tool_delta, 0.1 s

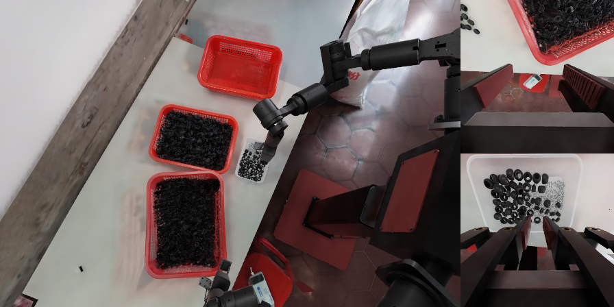R 142 1179 281, 0 100 0, 31 0 95, 22. L -40 1061 -171, -3 100 3, 39 -2 92, 86. Camera 1245, 0 97 24, 100 0 0

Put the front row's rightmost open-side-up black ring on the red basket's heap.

R500500504500500500501 L498498501
